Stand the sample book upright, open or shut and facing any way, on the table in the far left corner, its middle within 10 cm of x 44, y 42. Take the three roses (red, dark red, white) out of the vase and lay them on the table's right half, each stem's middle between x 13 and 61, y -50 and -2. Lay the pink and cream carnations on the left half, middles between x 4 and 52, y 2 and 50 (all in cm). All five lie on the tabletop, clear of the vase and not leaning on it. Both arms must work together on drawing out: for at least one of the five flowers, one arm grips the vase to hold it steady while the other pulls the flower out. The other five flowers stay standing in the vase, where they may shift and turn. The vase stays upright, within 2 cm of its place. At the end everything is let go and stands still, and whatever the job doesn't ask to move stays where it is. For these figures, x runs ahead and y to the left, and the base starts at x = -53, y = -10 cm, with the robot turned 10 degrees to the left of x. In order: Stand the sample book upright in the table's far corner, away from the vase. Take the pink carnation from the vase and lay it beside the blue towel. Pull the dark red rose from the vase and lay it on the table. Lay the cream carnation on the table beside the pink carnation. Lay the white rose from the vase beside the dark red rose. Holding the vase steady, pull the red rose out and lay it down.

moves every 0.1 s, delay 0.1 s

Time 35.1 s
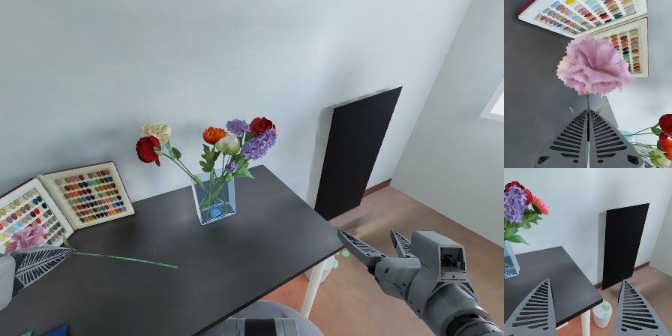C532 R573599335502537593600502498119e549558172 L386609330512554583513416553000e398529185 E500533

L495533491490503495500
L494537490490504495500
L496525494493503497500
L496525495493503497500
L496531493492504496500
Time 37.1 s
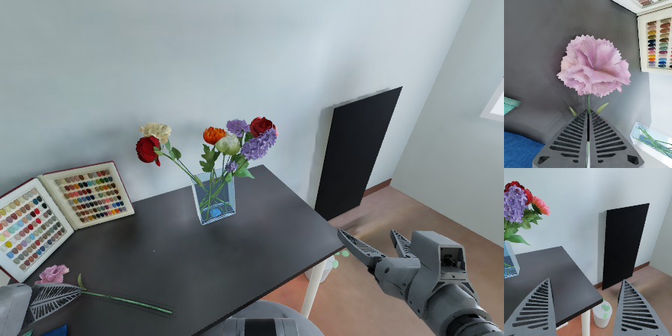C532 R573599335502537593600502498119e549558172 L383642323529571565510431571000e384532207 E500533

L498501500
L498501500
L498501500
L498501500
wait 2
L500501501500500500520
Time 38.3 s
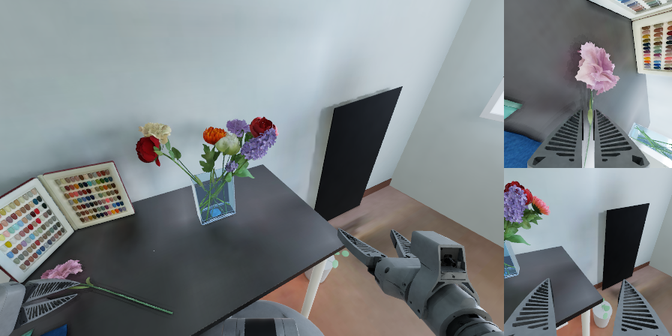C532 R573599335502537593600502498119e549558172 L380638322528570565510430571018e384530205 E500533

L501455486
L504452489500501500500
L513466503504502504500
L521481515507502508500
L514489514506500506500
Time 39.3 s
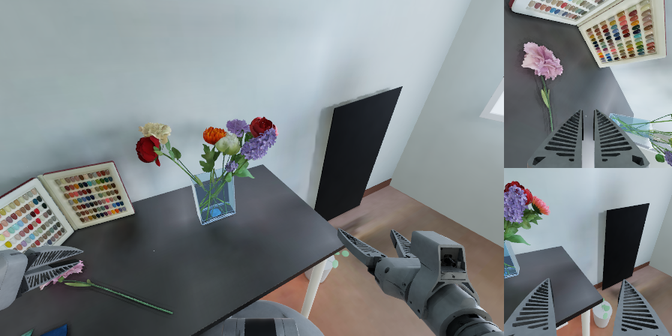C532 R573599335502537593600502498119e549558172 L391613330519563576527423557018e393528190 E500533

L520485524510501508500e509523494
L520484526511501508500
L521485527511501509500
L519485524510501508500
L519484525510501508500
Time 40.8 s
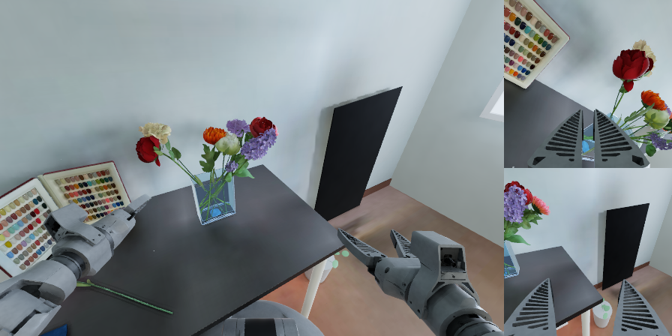C532 R573599335502537593600502498119e549558172 L423596365505523597568428514018e398561201 E500533

L516485524509501508500
L513486523509501507500e507524519
L513488521508501507500e509522518
L511489518507500505500
L508490514506500504500
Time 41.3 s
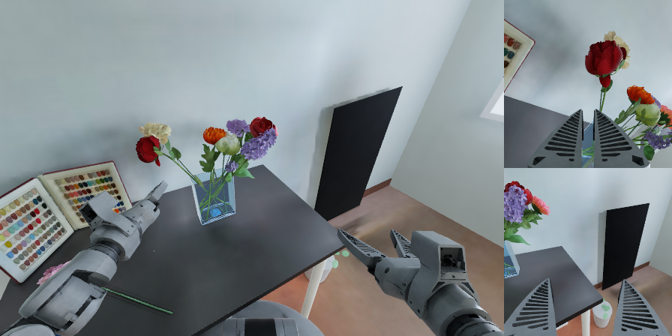C532 R573599335502537593600502498119e549558172 L433591376506510599578437502018e401572211 E500533

L505492511505500504500
L505493509504500503500
L504494507503500502500
L503495506
L503497505502500501500
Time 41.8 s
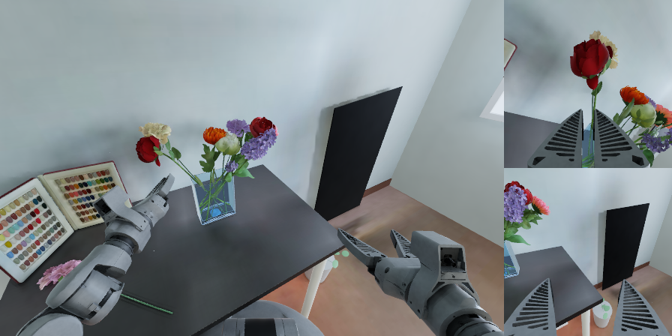C532 R573599335502537593600502498119e549558172 L437588381506503600581442497018e402576216 E500533

L502498505502500502500
L502497505502500502500
L503496505
L501497503501500501500
L499499501
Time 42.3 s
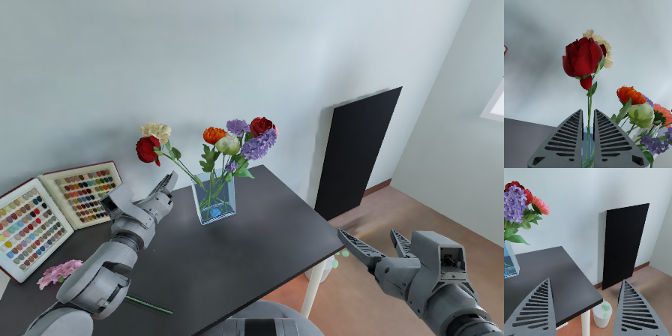C532 R573599335502537593600502498119e549558172 L438587383507501600583444495018e403578218 E500533

hold
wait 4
L501499506501499502500
L503499512501499504500
L502497520501499504500
L503498525501500504500
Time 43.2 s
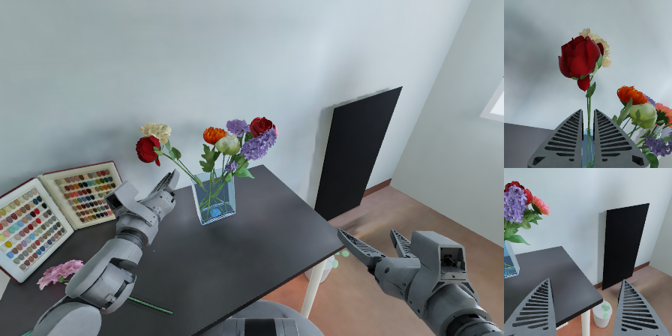C532 R573599335502537593600502498119e549558172 L439587386506500600585447495018e403580222 E500533

L502498526
L501498525
L501498520
L500499515
L500500508500500500495
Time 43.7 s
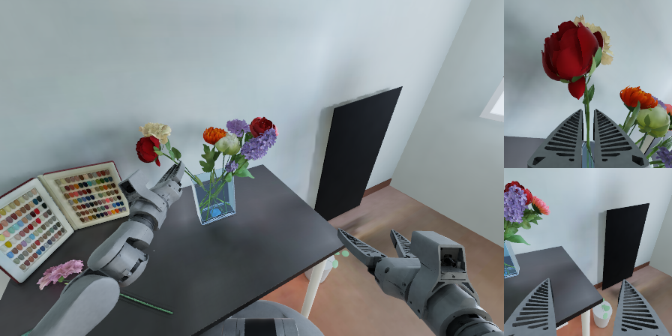C532 R573599335502537593600502498119e549558172 L440586397506499600587450494018e404583232 E500533

L500501503500500499495
L501502501499500499495
L501501500499500500495
L501501500500500500495
L501500500500500499495
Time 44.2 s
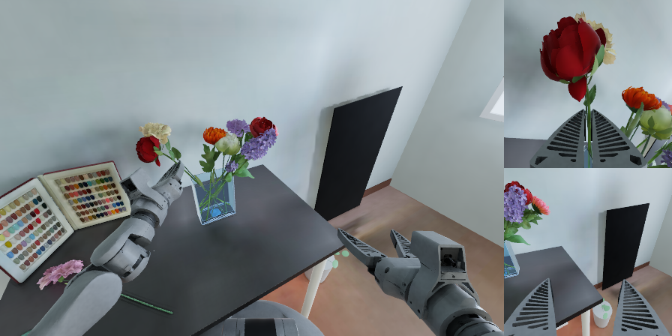C532 R573599335502537593600502498119e549558172 L440586398505499600587450495008e404583234 E500533

L500500500500500499495
hold
hold
hold
hold
L497494498
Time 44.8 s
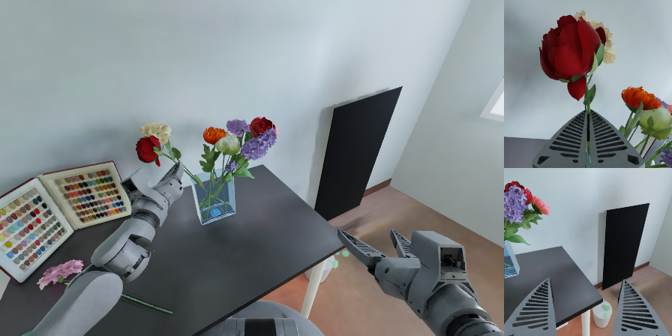C532 R573599335502537593600502498119e549558172 L440586398505499600586450495000e404583233 E500533

L493488496
L489480493501500500500
L487477491e494492487
L486475489501501499500e494492485
L487476489
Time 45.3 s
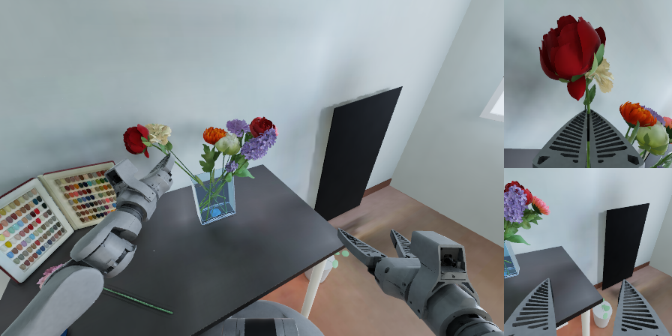C532 R573599335502537593600502498119e549558172 L434576396505497600586449494000e401580230 E500533

L486476489
L485475489500500500500
L482472488
L479468488
L478467488
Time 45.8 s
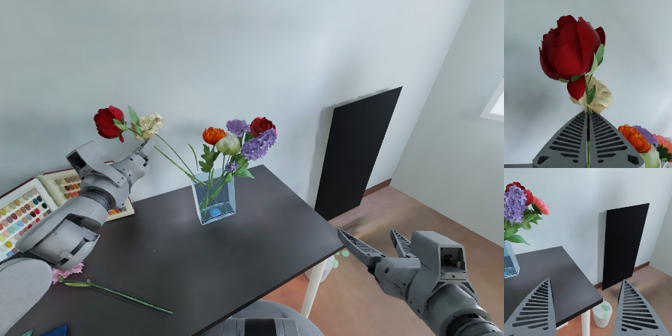C532 R573599335502537593600502498119e549558172 L423560391505495600585447493000e397574223 E500533

L478468487
L478469487e495487487
L478470488e496488489
L475472486
L473474484
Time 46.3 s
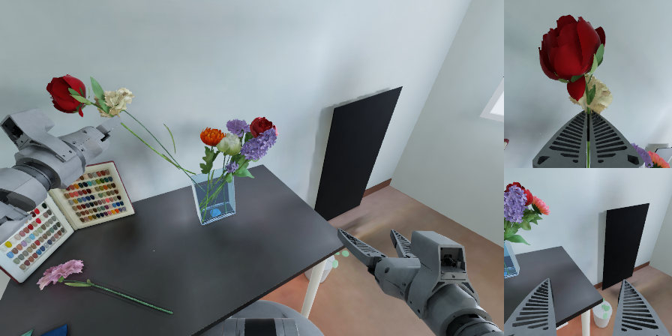C532 R573599335502537593600502498119e549558172 L409540384505495600585447493000e393566217 E500533

L477488483
L481501485
L483506487
L486505489
L489505491
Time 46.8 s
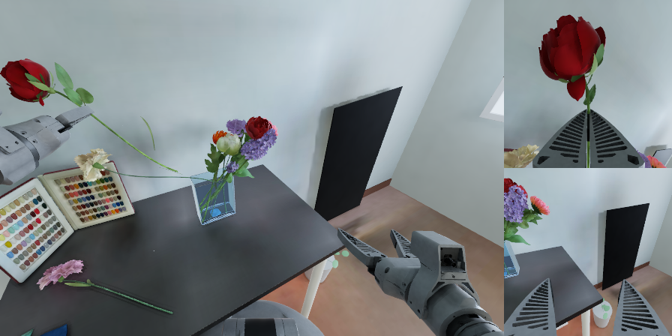C532 R573599335502537593600502498119e549558172 L399534377505495600585448493000e393562209 E500533

L491505493
L492504494
L493504495
L494504496
L495503496
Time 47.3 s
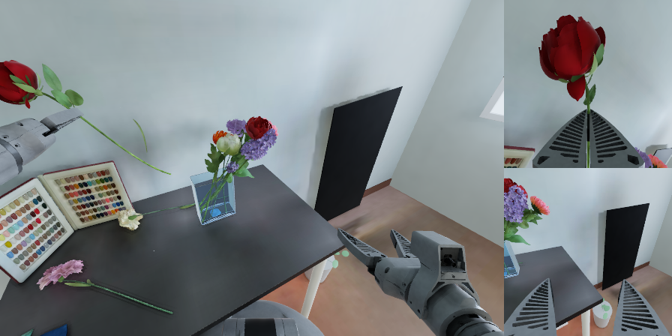C532 R573599335502537593600502498119e549558172 L395534374505495600585448493000e395561206 E500533

L495503496
L495504496
L496504497
L498503499
L499503500
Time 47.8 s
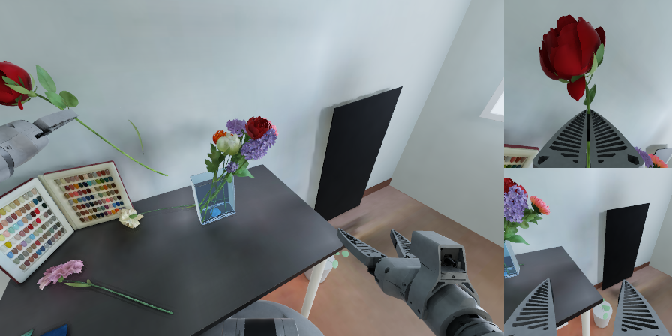C532 R573599335502537593600502498119e549558172 L393534372505495600585448493000e395561204 E500533

L499502500
L499502500
L499502500
L500502500
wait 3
L505511497498500499500
L510521495494500497500
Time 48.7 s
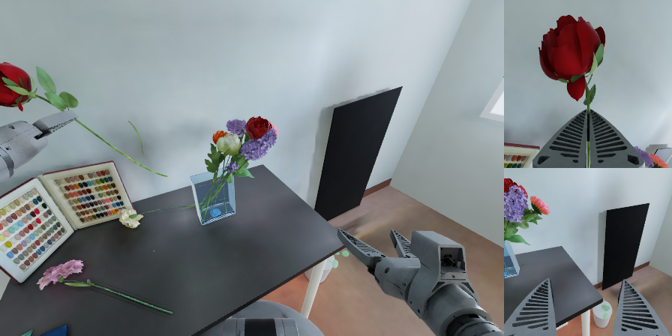C532 R573599335502537593600502498119e549558172 L393535372505496600585448494000e395560204 E500533

L516529494492500495500
L520531493492501495500
L521532492491501495500
L513521494494500497500
L515520495495500496500
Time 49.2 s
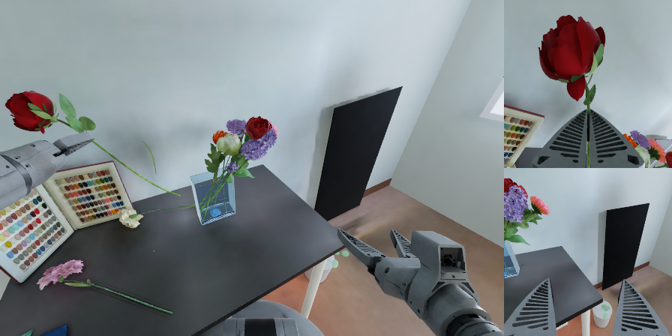C532 R573599335502537593600502498119e549558172 L400549369506509599581441501000e397560200 E500533

L519526494494500494500
L522529494493499493500
L514518496495499496500
L515515496496500496500
L520522495495499494500
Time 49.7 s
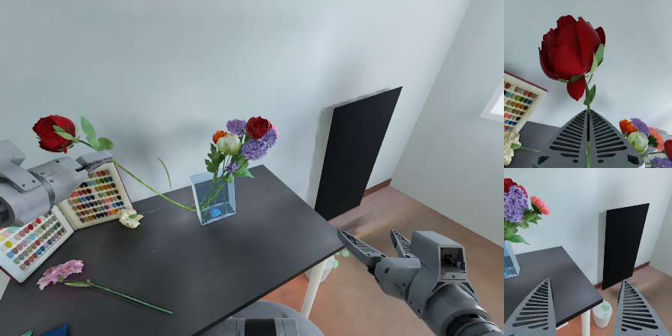C532 R573599335502537593600502498119e549558172 L409561366507519598576435507000e399560199 E500533

L523526494494499493500
L514515496497499495500
L515516497497499495500
L520522496495499493500
L522524495495498493500
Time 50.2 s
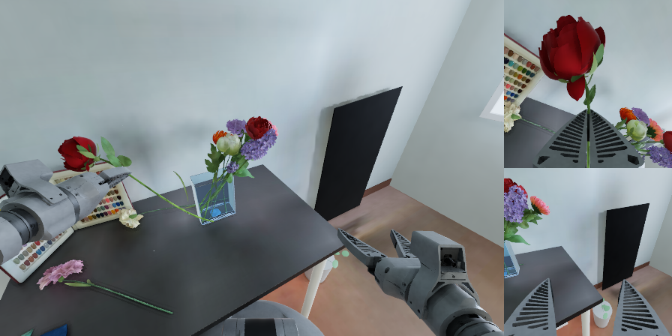C532 R573599335502537593600502498119e549558172 L419573364508527596569429514000e401563198 E500533

L514515497497499495500
L513514497497499496500
L519521496495498494500
L523524496495498493500
L513513499498498495500
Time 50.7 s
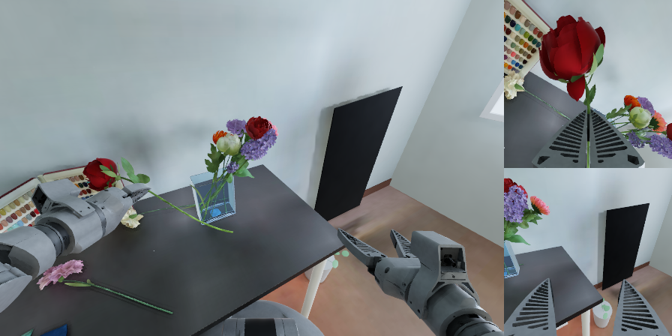C532 R573599335502537593600502498119e549558172 L430585361511535593560423522000e404566199 E500533

L512512499498498495500
L519519498496498494500
L522522498496498493500
L513511500498498495500
L512513500498498495500
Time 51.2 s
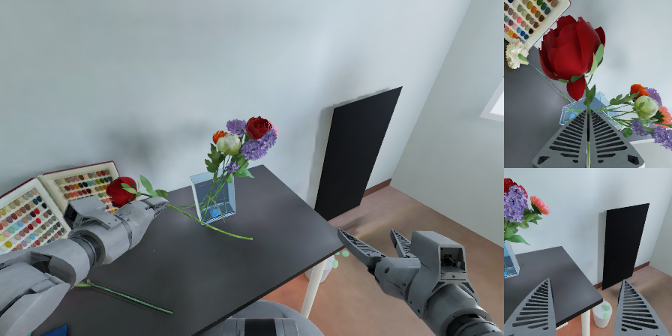C532 R573599335502537593600502498119e549558172 L440595359513540591551419528000e408571200 E500533

L518520499496498494500
L520525499495497493500
L511514501498497495500e514512502
L510515500498497495500e515511501
L518522499496498493500
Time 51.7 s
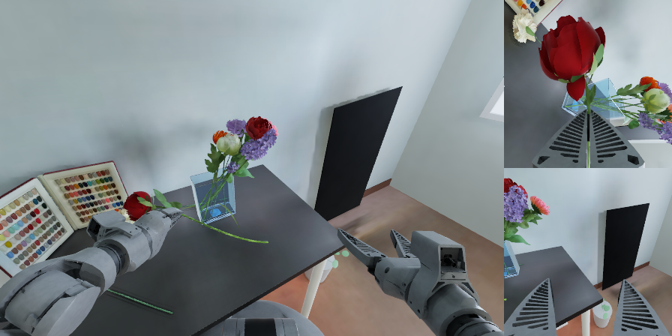C532 R573599335502537593600502498119e549558172 L449605358515544588542416535000e413577201 E500533

L521525500495498493500
L511515501497498496500
L511515501498498495500
L517523500496497493500
L520527500495497493500
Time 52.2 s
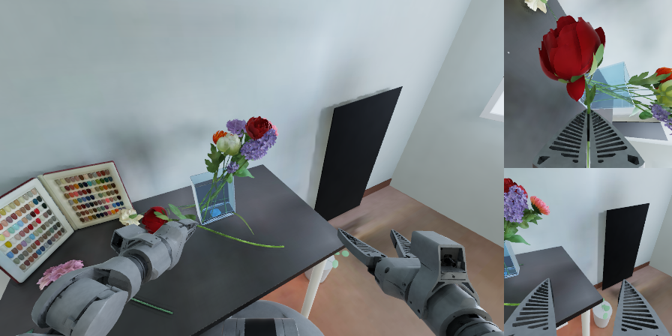C532 R573599335502537593600502498119e549558172 L460616357519549585532415542000e419581202 E500533

L511516501497498496500
L510517501498498496500
L514522501497498494500
L513523501496498494500
L511518502497498496500
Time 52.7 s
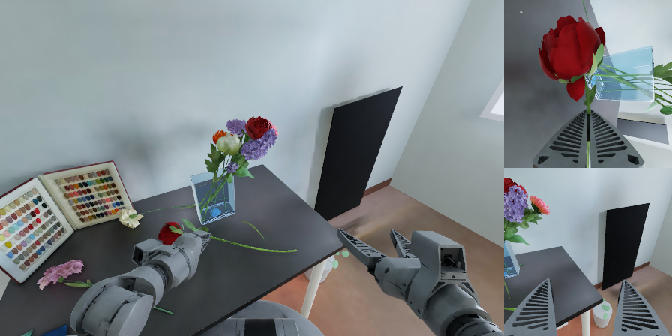C532 R573599335502537593600502498119e549558172 L468628356521553582522416549000e425585204 E500533

L507509502499499497500
L502508502
L501510502
L501511501
L500509501
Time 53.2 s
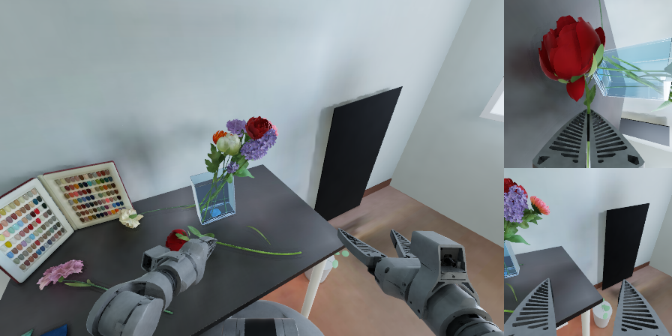C532 R573599335502537593600502498119e549558172 L471635356523554581519416551000e427586204 E500533

L500507501500499500500
L499506502
L499505502
L499505502
L499505502
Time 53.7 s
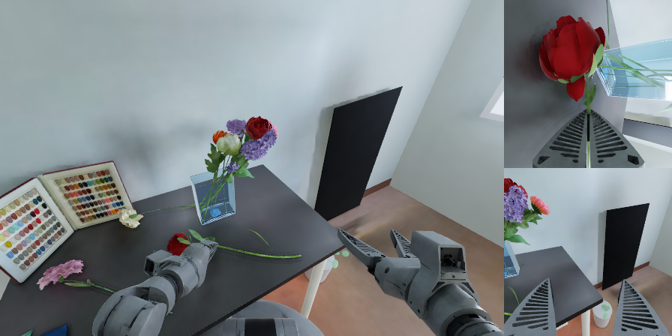C532 R573599335502537593600502498119e549558172 L471639355523554581518416551000e427587205 E500533

L499503502
L499500502
L499498502
L499498502
L500499502
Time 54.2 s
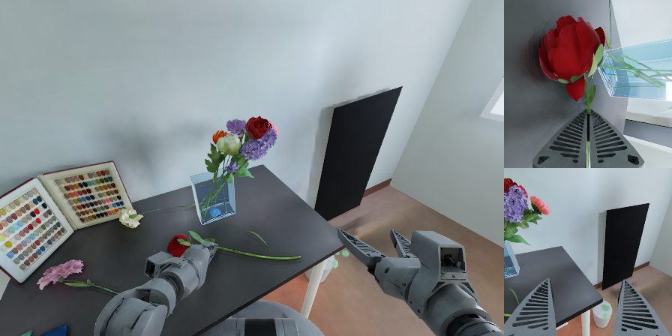C532 R573599335502537593600502498119e549558172 L471640356522554581518416551000e427587205 E500533

hold
hold
hold
L500499500499500499520
L500498499499500499520
